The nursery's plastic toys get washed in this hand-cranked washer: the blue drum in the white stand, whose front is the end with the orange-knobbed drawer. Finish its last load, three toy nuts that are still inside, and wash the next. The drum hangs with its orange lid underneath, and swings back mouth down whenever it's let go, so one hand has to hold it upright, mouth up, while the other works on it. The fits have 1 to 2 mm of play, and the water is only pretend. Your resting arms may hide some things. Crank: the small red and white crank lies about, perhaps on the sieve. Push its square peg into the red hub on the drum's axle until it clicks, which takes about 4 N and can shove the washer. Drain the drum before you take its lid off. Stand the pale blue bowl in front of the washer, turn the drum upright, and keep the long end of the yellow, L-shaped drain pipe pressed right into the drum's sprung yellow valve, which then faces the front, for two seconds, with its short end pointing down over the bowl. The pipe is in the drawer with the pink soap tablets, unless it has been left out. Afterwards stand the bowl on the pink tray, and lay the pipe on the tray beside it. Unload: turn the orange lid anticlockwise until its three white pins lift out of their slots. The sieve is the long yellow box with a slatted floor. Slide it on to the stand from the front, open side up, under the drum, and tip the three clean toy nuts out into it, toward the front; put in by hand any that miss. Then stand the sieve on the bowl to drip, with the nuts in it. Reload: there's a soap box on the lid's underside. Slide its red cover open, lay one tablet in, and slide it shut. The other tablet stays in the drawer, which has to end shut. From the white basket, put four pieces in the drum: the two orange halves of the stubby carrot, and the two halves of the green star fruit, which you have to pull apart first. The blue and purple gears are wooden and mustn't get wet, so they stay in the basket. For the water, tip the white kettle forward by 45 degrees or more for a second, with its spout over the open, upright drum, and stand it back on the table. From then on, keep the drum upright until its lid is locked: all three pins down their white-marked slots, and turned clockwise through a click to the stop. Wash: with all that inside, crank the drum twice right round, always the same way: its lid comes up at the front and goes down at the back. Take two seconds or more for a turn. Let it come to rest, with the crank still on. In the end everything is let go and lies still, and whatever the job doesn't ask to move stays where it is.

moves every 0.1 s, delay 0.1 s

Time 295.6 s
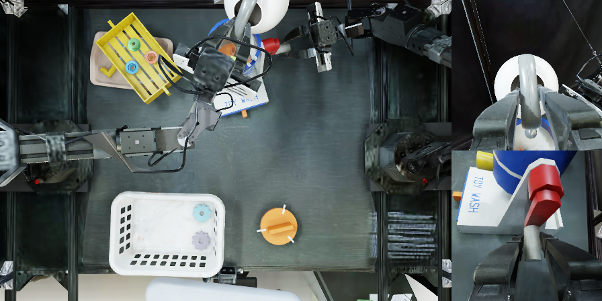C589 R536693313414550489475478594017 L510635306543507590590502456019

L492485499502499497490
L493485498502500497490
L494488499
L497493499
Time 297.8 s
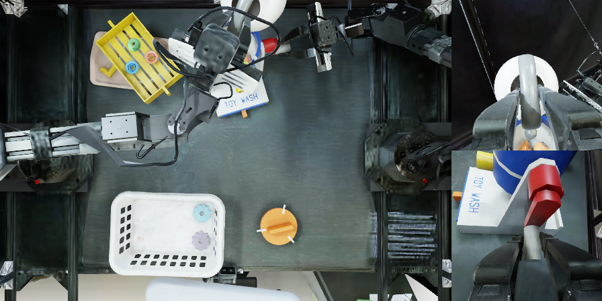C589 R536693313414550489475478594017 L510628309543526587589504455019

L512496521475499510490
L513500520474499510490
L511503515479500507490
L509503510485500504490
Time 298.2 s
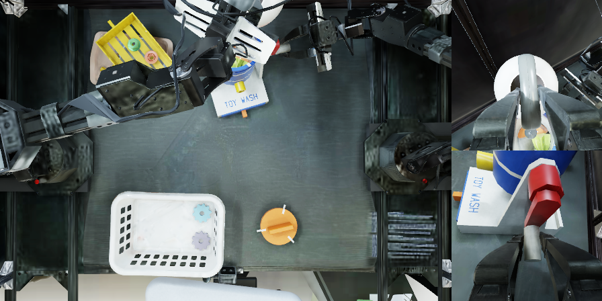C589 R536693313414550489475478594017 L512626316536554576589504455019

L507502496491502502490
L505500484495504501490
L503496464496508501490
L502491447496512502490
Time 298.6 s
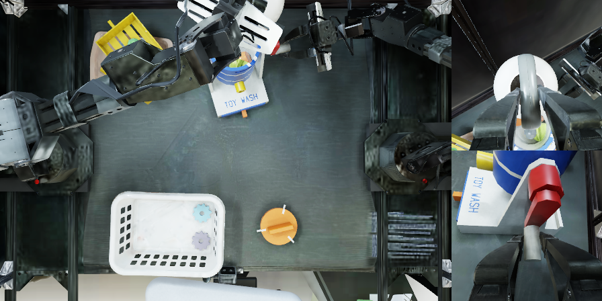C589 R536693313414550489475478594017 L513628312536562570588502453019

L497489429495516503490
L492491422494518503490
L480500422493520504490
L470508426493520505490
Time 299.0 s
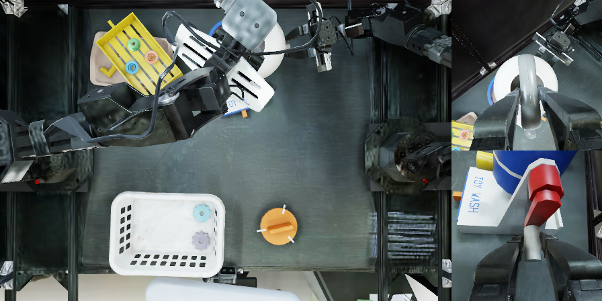C589 R536693313414550489475478594017 L511625286546568557577502436019

L458519435493520506490
L451528442494520507490
L446537451494520507490
L444543458494520507490
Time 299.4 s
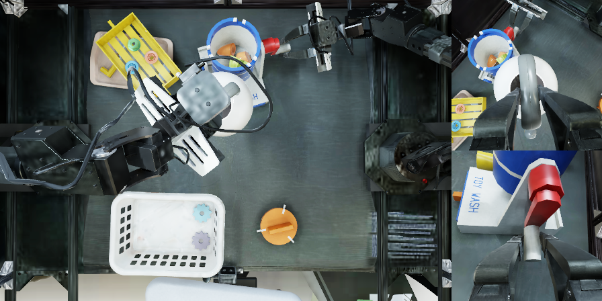C589 R536693313414550489475478594017 L493632265552576540559502420019

L443550470495519507490
L443556479495518508490
L444560491496517508490
L445563499496516507490
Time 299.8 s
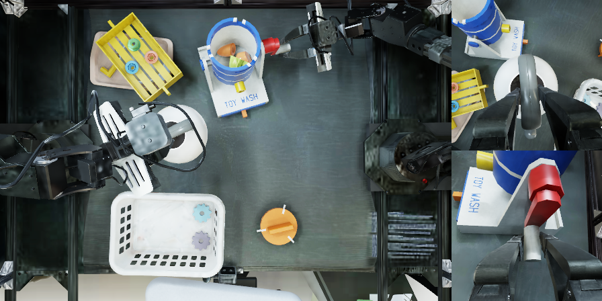C589 R536693313414550489475478594017 L472649256553581524539502408019

L449562506496513507490
L453560507497510506490
L460559506497508506490
L465559505497508505490
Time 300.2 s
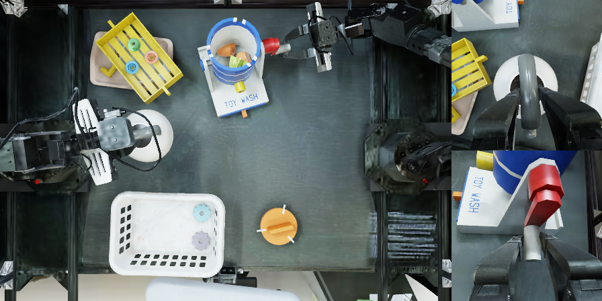C589 R536693313414550489475478594017 L453668259551585515524503403019

L479553503497505504490
L490546501497501503490
L499540498497501502490
L502536498498500502490
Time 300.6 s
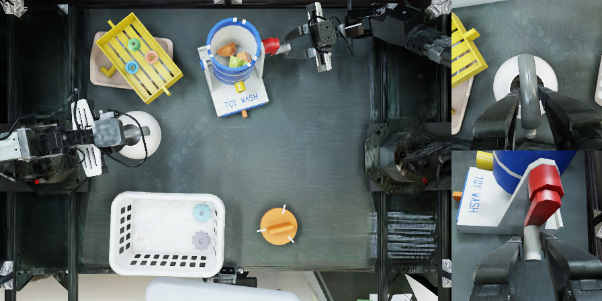C589 R536693313414550489475478594017 L447683260550586512518502402019

L502529500498499502490
L502524500498499503490
L502516499498499502490
L502511499498499502490
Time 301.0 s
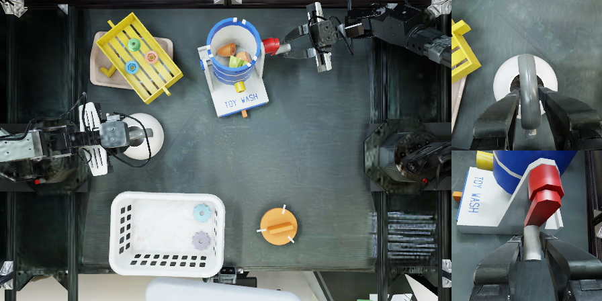C589 R536693313414550489475478594017 L447689260550586511518502402019

L501509499498499502490
L501507500498499502490
L501508500498499503490
L501507500498499503490
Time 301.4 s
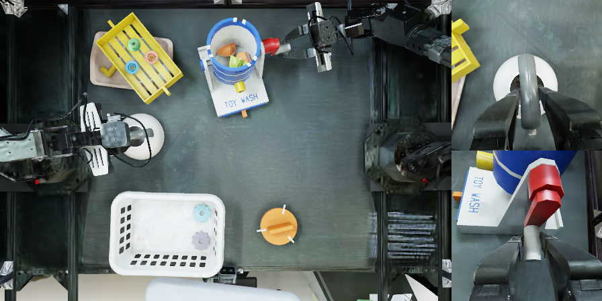C589 R536693313414550489475478594017 L447690260550586511519502402019

L501505500
L501502500
hold
hold
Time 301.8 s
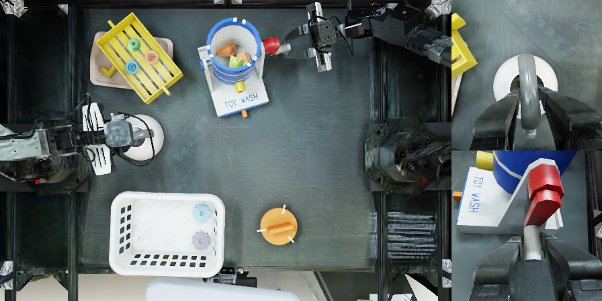C589 R536693313414550489475478594017 L447691259548587510519501402019

hold
L502499500
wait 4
L501499499500500499527
L500499500500500499527
L500500499500500500521
hold
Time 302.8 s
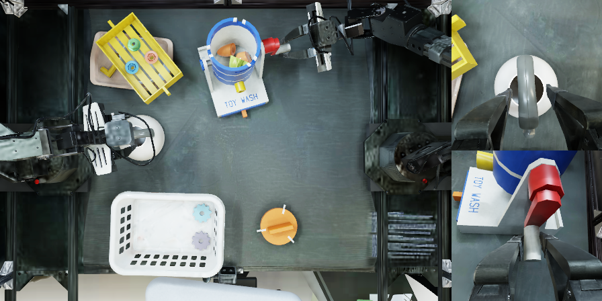C589 R536693313414550489475478594017 L447691260548587510519501402043

hold
hold
hold
hold
hold
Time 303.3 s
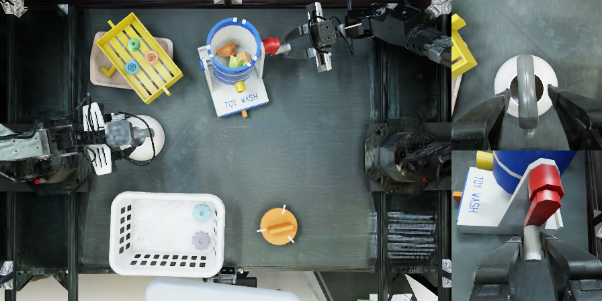C589 R536693313414550489475478594017 L447691260548587510520501402043

L495489500
L492476499
L499465497501501495500
L506460494503502491500
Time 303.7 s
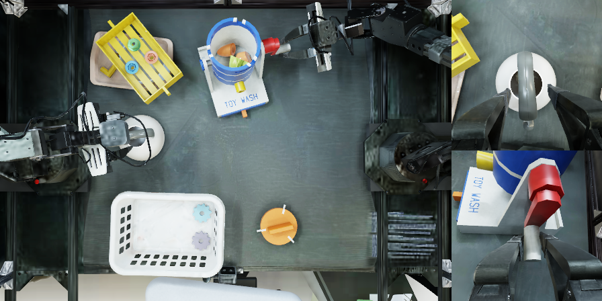C589 R536693313414550489475478594017 L445685259549587511519501402043

L531465489503503493500
L551471484503504498500
L568480478504503500500
L575486474505501500500
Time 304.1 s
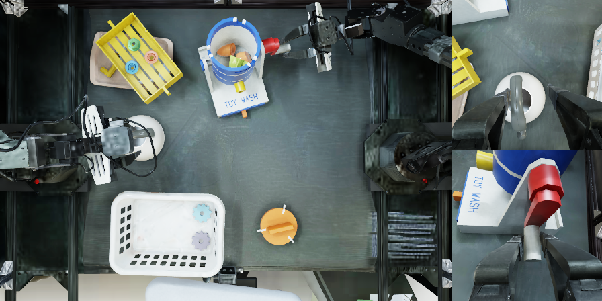C589 R536693313414550489475478594017 L460675254553584512518503402043

L578491468505500497496
L577494465505499494500
L575496460505499491494
L573497457504498489500
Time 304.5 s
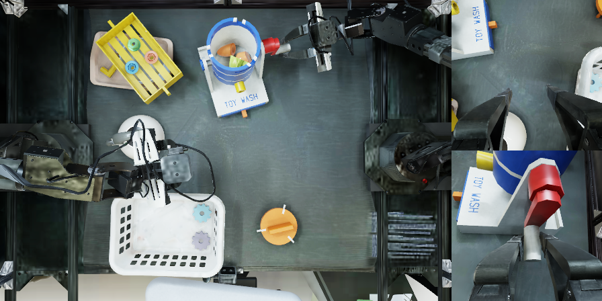C589 R536693313414550489475478594017 L486675243555582518521507402039

L568502452503499488495
L564505449501499488500
L556512442500501488500
L549514437500503488500
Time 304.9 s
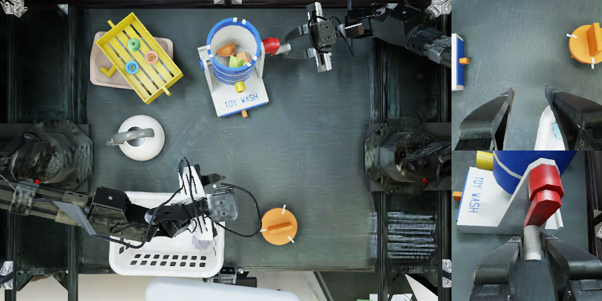C589 R536693313414550489475478594017 L509679226564574521525505403035

L539520435500504489500
L533522435499505490500
L531521448499504492500
L531520461499502493500
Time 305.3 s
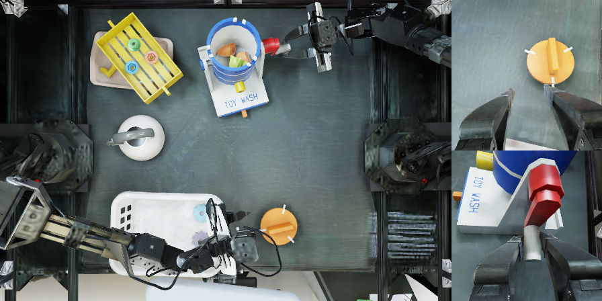C589 R536693313414550489475478594017 L522691203571568517522502402035

L527513482499500494500
L523506495499500496500
L515496501499500497500
L510491505500499497500
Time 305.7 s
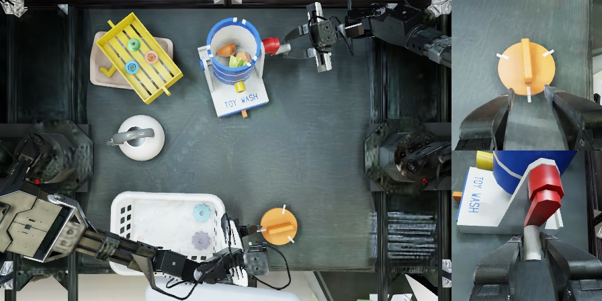C589 R536693313414550489475478594017 L528699198573566516521501402035

L506486505500499497500
L504487504
L504485504
L504486504
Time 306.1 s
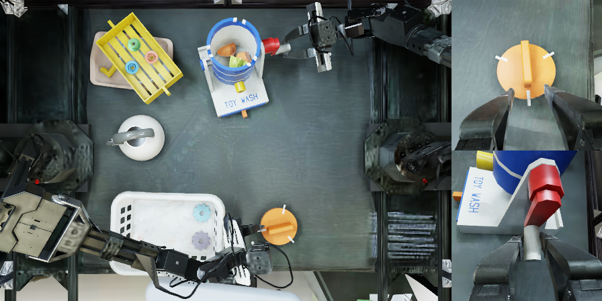C589 R536693313414550489475478594017 L529699198573566516521501402035

L504487504
L503488503
L501490501
L501491500
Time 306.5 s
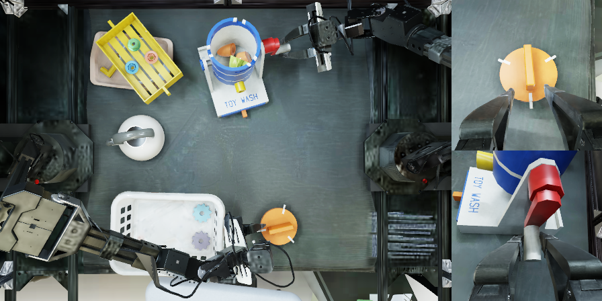C589 R536693313414550489475478594017 L530697199574565517522500402035

L501496500
hold
hold
hold
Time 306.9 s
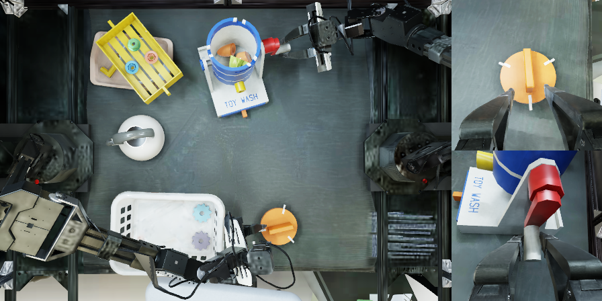C589 R536693313414550489475478594017 L530696199575565517522500402035

hold
L511508502
L521517503
L527529506
L528536507
L520530505
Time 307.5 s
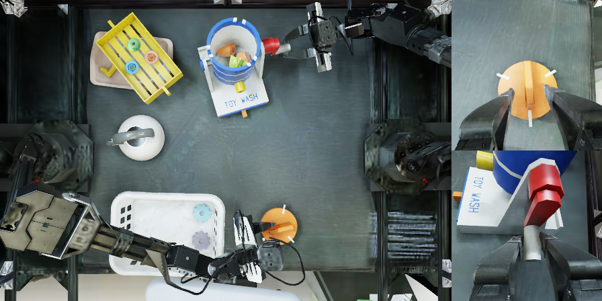C589 R536693313414550489475478594017 L539700200576563517522499402035

L512523502
L505516500
L501513499
L498511498
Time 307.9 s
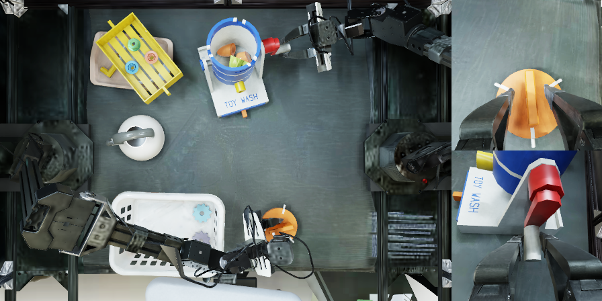C589 R536693313414550489475478594017 L542702201575563517522499402035

L498511499
L497510498
L497510498
L497511499500500502465
L497511499500500502465
L497511499500500502480
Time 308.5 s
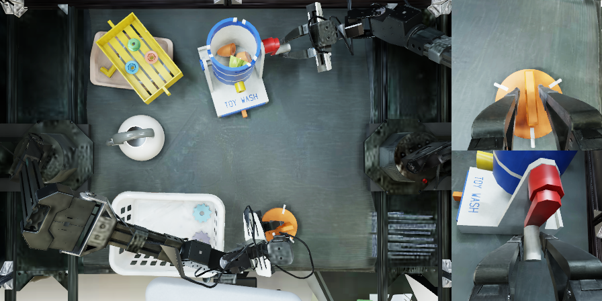C589 R536693313414550489475478594017 L542702201575564517522499403012

L498510499501500501490
L498509500501500501489
L498510500500500502489
L497510501
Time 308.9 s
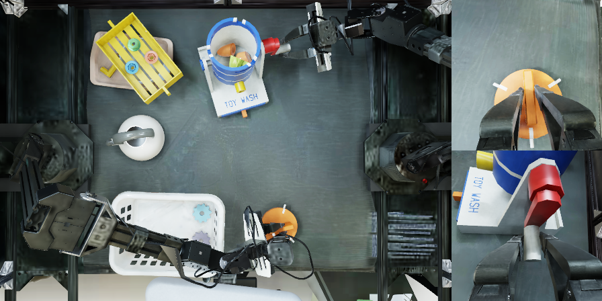C589 R536693313414550489475478594017 L542702201576563517522500402012

L498508500
L497509500
L497508499
L498508500
L497509501
L498508500
L498509500
L497508500
L498508500
L498508500
L498508500
L497509501
L497508500
L497508500
L498508500
L498508501
L497508500
L498508500
L497510501
L497509500
L497508500
L498508501
L498500501
L497493501
